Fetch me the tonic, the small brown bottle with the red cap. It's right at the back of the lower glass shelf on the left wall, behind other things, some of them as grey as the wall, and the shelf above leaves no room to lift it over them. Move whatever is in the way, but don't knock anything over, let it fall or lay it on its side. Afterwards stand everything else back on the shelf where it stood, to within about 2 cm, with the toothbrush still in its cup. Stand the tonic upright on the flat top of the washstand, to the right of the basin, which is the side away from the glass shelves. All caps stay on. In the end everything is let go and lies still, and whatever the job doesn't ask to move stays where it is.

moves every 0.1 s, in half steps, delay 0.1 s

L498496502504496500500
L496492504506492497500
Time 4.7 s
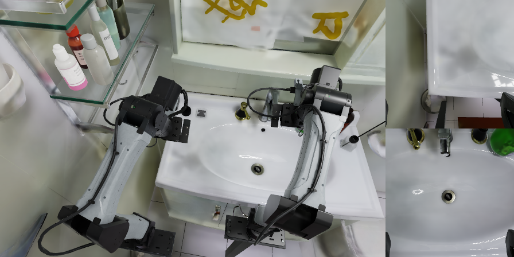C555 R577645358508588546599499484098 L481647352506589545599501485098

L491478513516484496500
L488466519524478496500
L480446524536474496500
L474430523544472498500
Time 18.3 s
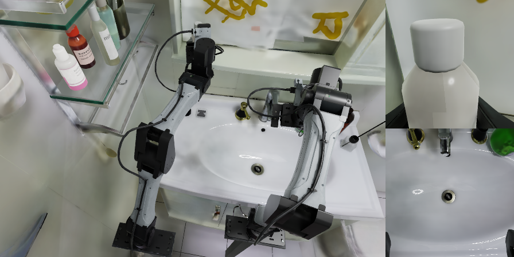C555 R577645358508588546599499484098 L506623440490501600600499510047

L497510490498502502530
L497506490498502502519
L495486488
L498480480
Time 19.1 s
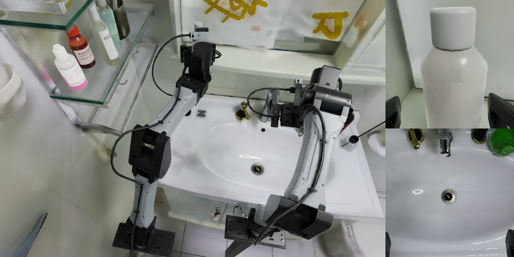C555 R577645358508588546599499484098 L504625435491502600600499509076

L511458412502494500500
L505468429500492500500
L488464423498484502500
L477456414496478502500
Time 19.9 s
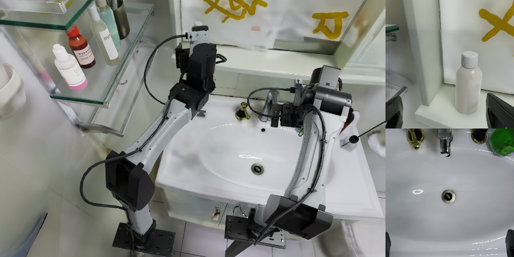C555 R577645358508588546599499484098 L499606406481501598598500519072

L444430403502464500500
L438420398504464500500
L434422404506466497495
L435430414506468497495
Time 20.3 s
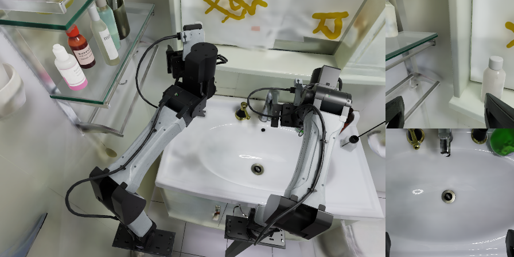C555 R577645358508588546599499484098 L489595389466502594594501534067

L442444425504472498500
L465466451502480500500
L463476453502482500500
L455482448500482500500
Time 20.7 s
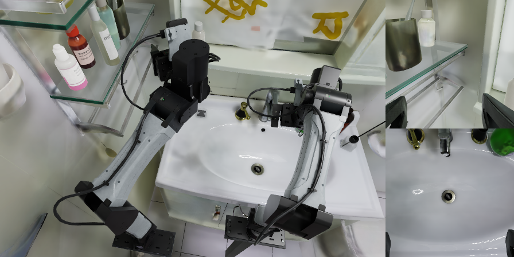C555 R577645358508588546599499484098 L481588380456500590590499544065

L448484443498482502500
L443490447498484502500
L446504463496486502500
L458516478494488505500
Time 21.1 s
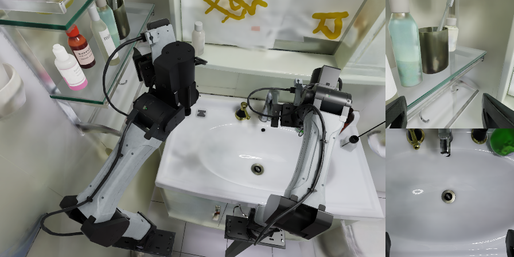C555 R577645358508588546599499484098 L471583370451499587587496549065

L473518495492490505500
L480518504493492507500
L481516510494492505500
L481514510496494504500
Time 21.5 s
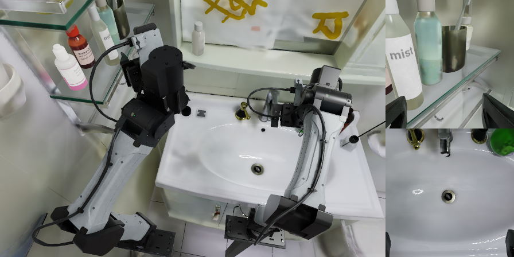C555 R577645358508588546599499484098 L466584368447500585585498552065

L485510510496496502500
L493510511
L495510513494498505500
L493510513494496505500
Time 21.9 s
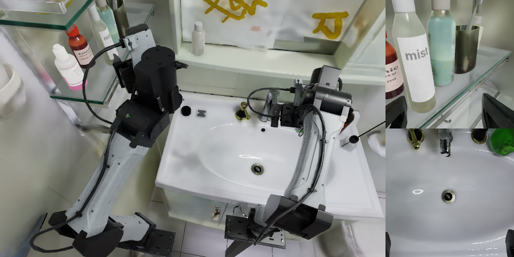C555 R577645358508588546599499484098 L461584368445499583583498555065

L491510511494494505500
L493510511494496503500
L499510510494498503500
L503508510
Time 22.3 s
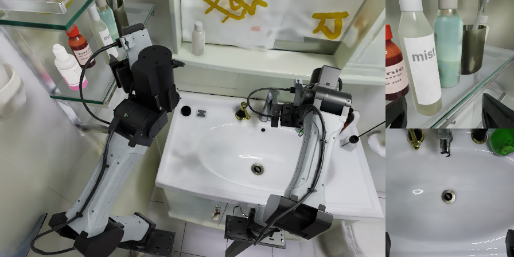C555 R577645358508588546599499484098 L459585368443500582582499557065

L505506510
L505506510
L505506510
L507506509
L507506509
L505504510
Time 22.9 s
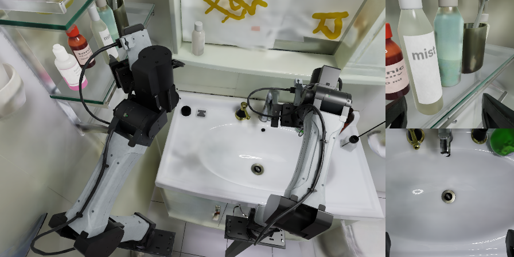C555 R577645358508588546599499484098 L459585368443500582582499557065

L505504510
L505502508
hold
L500496500
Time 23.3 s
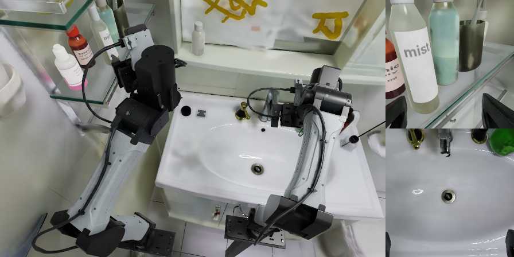C555 R577645358508588546599499484098 L460586369443501582582501557065

L498494498
L500496498
hold
hold
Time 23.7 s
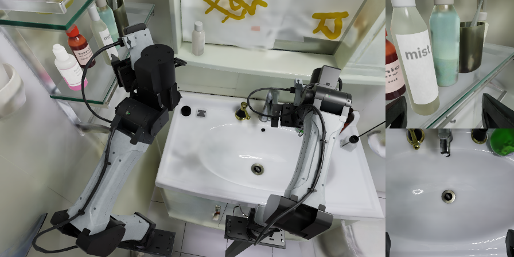C555 R577645358508588546599499484098 L460585369443501582582500557065

hold
L491500507500500502495
L481500512500498502495
L460500520500494502491
L446502525500490502493
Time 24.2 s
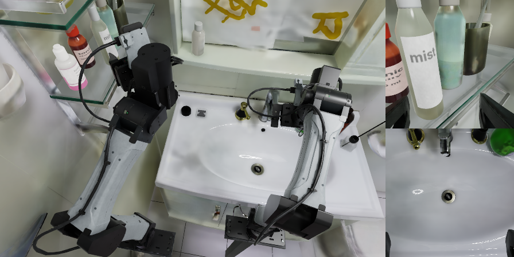C555 R577645358508588546599499484098 L457585370441500581581499559059

L447502531498488502495
L457502534498488502500
L473500529498492502500
L482498520500494502500
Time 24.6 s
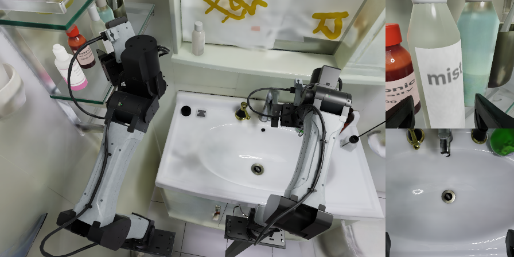C555 R577645358508588546599499484098 L447586374434501575575500566053

L491494509
L494492503
L496494500
L498494502
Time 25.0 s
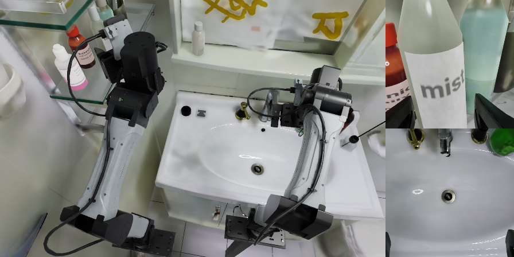C555 R577645358508588546599499484098 L446586376432501573573500568053

L498494502
L498494502
L498496502500500502471
L500498502500500500471
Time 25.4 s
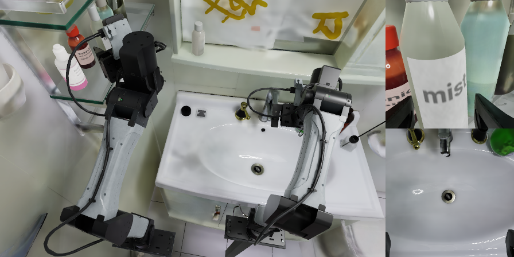C555 R577645358508588546599499484098 L445585376432500574574500568045

L500500502498500500486
L498500500500500500489
L504492498500502500489
L510484495500502500489
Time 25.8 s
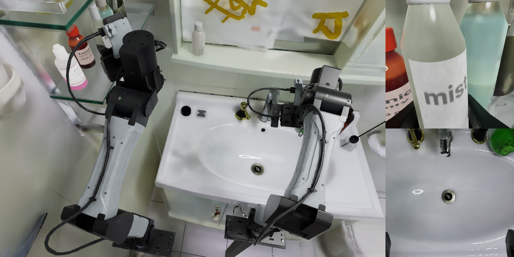C555 R577645358508588546599499484098 L445585377432500574574500568036

L534480499500508500490
L557482504502512500490
L576492517500518500490
L583498526500520500490
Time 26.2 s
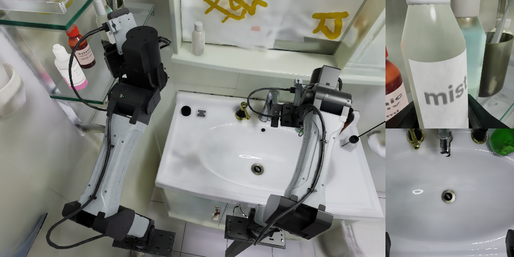C555 R577645358508588546599499484098 L453582378438500578578500562036

L562500520500514500490
L559498528500514500490
L562492534502516498490
L551494527502512498490
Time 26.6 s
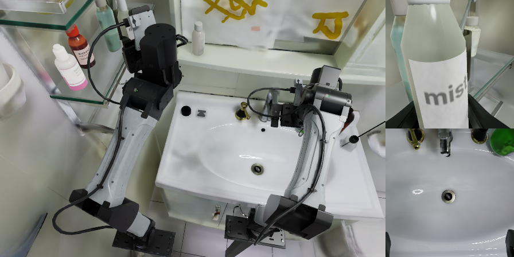C555 R577645358508588546599499484098 L461583383443501582582501557036

L559502532500514498490
L568504537502514498490
L570502537502514498490
L574514539502516498490
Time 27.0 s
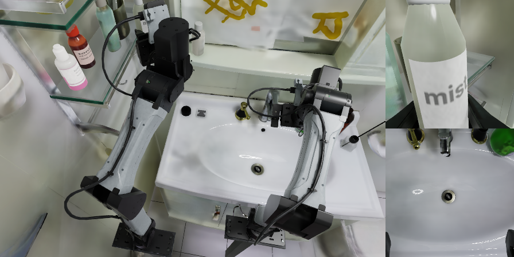C555 R577645358508588546599499484098 L471584391449501586586502551036

L576518537502518498490
L580522538504522498490
L563516528502518498490
L565526530500520500490
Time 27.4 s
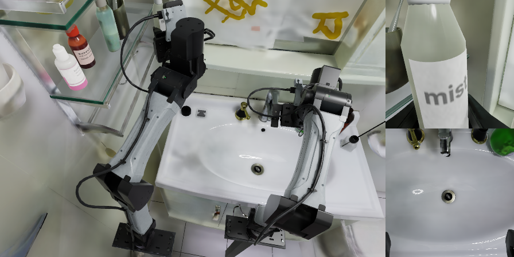C555 R577645358508588546599499484098 L481587397456500590590500544036

L572536535498522500490
L585546542498526500490
L572548535494522503490
L574556539494524503490
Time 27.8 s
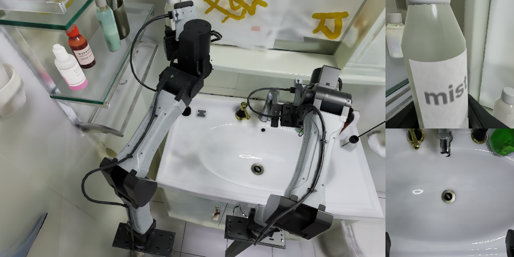C555 R577645358508588546599499484098 L488589402464499593593498536036

L578556540496526502490
L587560544496530502490
L574554535494524503490
L574558537492524503490
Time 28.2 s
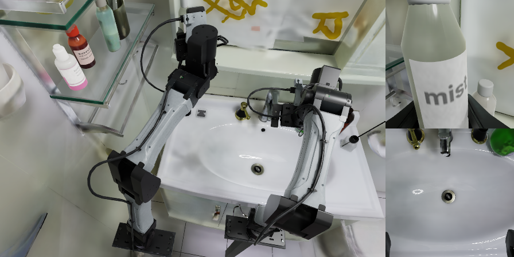C555 R577645358508588546599499484098 L497595408474499596596498526036

L576554539496526502490
L583558544498530500490
L569552531496524502490
L570558533492524503490
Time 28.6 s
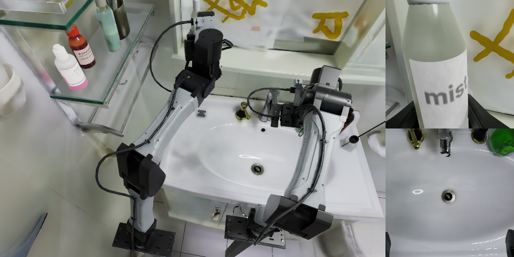C555 R577645358508588546599499484098 L505601415484499599599498516036

L572556539494524503490
L577556547498526500490
L561538532500520498490
L555524529502518498490
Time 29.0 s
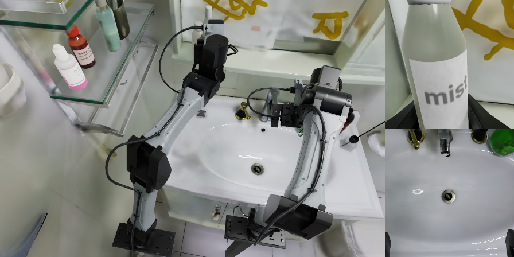C555 R577645358508588546599499484098 L516613423496503600600502504035

L549506525504516496490
L547504528506516495490
L540508522504514496490
L534510521502512498490
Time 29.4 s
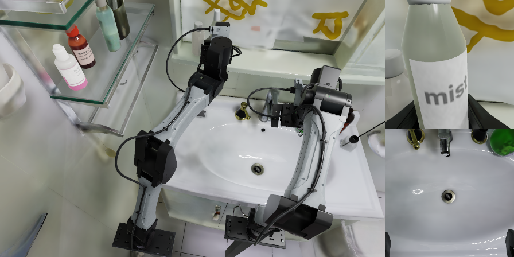C555 R577645358508588546599499484098 L522616428503503600600501497035

L528502519502510496490
L522498518504508496490
L517500514502506496490
L514502515
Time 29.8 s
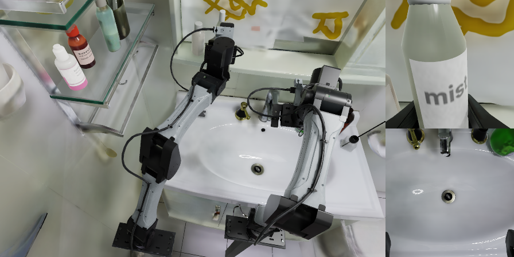C555 R577645358508588546599499484098 L526618431508503600600501492035

L509500511
L507498511502502498490
L505500514
L506500516502504498490
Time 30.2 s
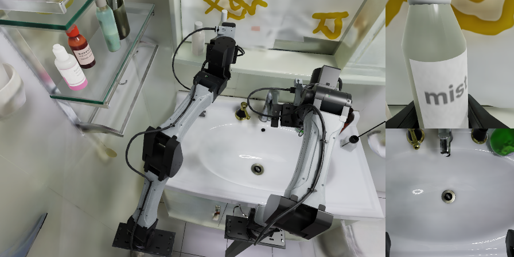C555 R577645358508588546599499484098 L527618433509502600600500491035

L505502512
L505500506
L504496502
L502494500
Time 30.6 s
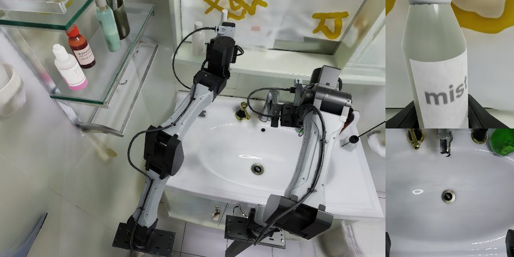C555 R577645358508588546599499484098 L528619434510502599599500490035

L502494500
hold
hold
hold
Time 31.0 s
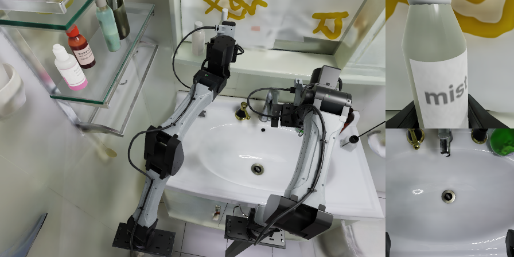C555 R577645358508588546599499484098 L528618434511501599599500489035

hold
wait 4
L500508500
L500516498
L500528498
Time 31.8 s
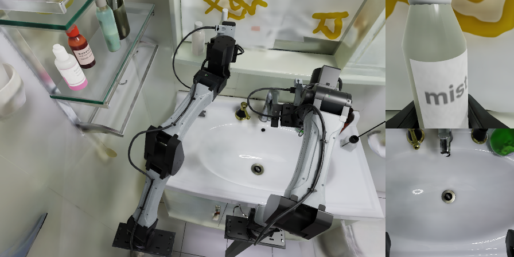C555 R577645358508588546599499484098 L528618434511500599599499489035

L500542498
L497530492
L495512488
L495508486
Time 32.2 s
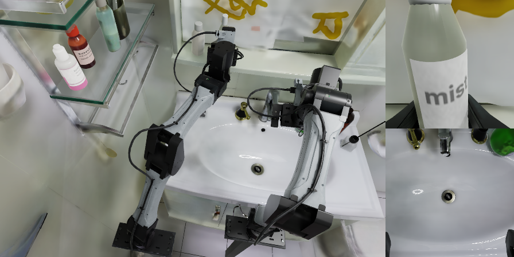C555 R577645358508588546599499484098 L529623435511500599599499489035

L495508486
L495508488
L495508488
L495508488496500502530
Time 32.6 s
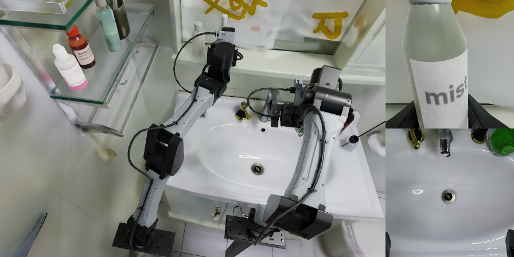C555 R577645358508588546599499484098 L528623435511500599599499489035

L495506486496500502530
L495504488496498502518
L495490488
L494476477
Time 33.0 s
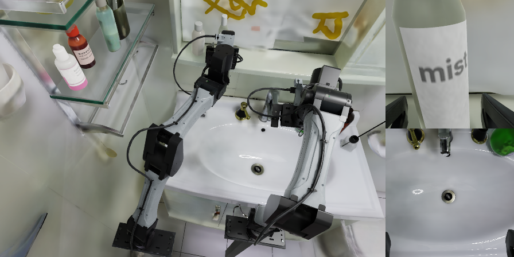C555 R577645358508588546599499484098 L528627435511503599599501489064

L495474466
L493474446
L495474430
L500478444
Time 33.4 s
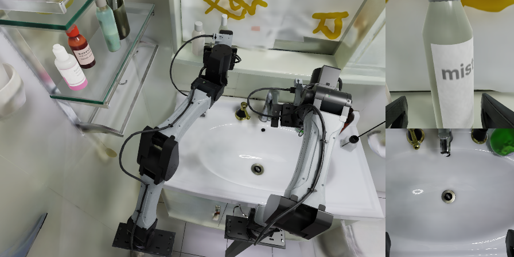C555 R577645358508588546599499484098 L526623429511503599599501489064

L486464441504490498500
L470458437502482498500
L448444425500474500500
L431424416502468500500
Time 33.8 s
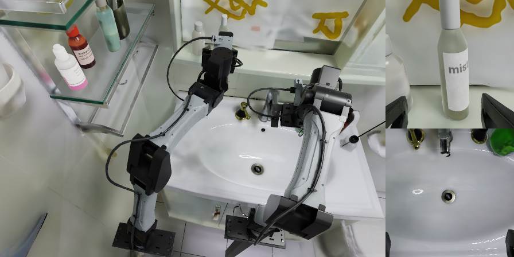C555 R577645358508588546599499484098 L523617418508502600600500492064

L416418418504460498500
L410424420502454498500
L408436427500452500496
L407432429500450500500
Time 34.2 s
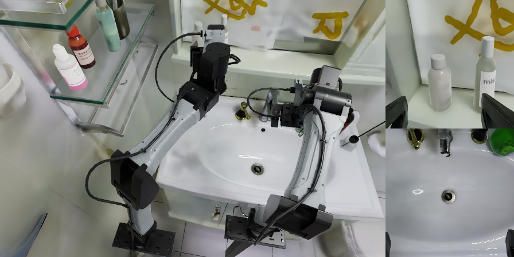C555 R577645358508588546599499484098 L510604404491502600600501509063

L409428435504454498500
L414428438508458495500
L422436441508462495500
L446456459504472496500
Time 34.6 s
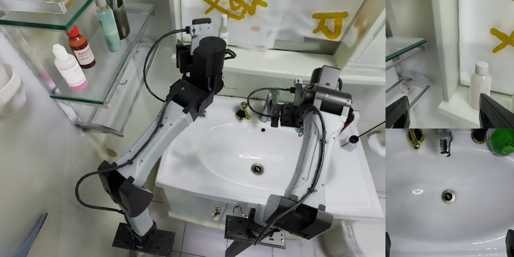C555 R577645358508588546599499484098 L496594394470502595595502530061

L448464461504474498500
L444468459504476498500
L431466453502474498500
L442472462502476500500
